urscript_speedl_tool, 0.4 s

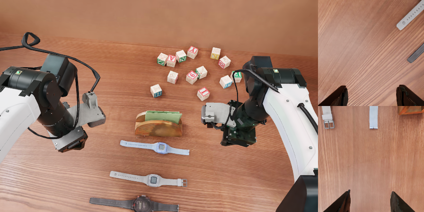R 186 654 290, -25 97 -1, 14 4 99, 37. L -195 631 266, 9 100 2, 54 -3 -84, 43. Camera 805, 2 87 50, 100 -2 0

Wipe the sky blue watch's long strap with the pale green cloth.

speedl(in_tool([0.001, -0.001, 0.000, 0.00, 0.00, -0.01]), a=5) # right
rq_move(151) # right
speedl(in_tool([0.000, 0.001, 0.000, 0.00, 0.00, 0.00]), a=5) # left
rq_move(138) # left
